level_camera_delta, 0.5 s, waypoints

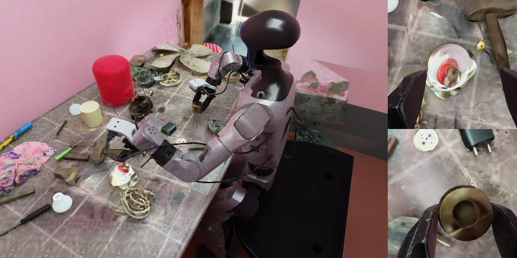R 17 680 834, -46 83 -31, -56 1 83, 44. L -220 638 562, -60 78 17, 24 -3 97, 63. Camera 769, 0 69 72, 100 0 0

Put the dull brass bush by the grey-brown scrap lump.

R541525609489556497456 L500500500500500500501
